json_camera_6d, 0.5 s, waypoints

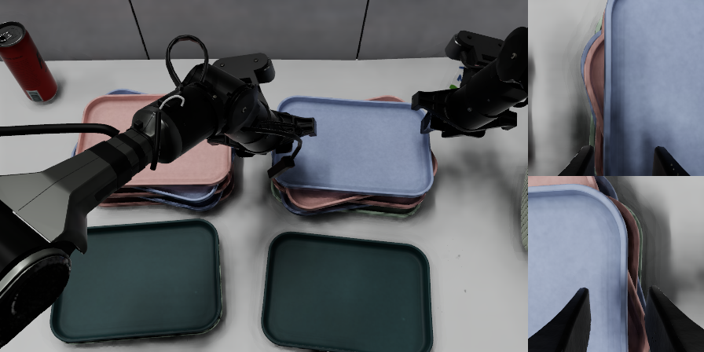R 255 -73 748, -20 22 95, 97 18 16, 29. L 16 -47 734, 27 17 95, 96 -7 -26, 28. Camera 724, -1 -50 -87
{"right": {"position": [0.255, -0.073, 0.748], "rotation": [0.136, -0.958, 0.251, 0.970, 0.181, 0.163], "gripper": 0.029}, "left": {"position": [0.016, -0.047, 0.734], "rotation": [-0.018, -0.982, 0.186, 0.962, -0.068, -0.264], "gripper": 0.028}}

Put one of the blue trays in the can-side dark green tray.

{"right": {"position": [0.254, -0.059, 0.778], "rotation": [0.135, -0.955, 0.263, 0.971, 0.180, 0.156], "gripper": 0.023}, "left": {"position": [0.014, -0.032, 0.765], "rotation": [-0.023, -0.981, 0.192, 0.965, -0.072, -0.253], "gripper": 0.022}}
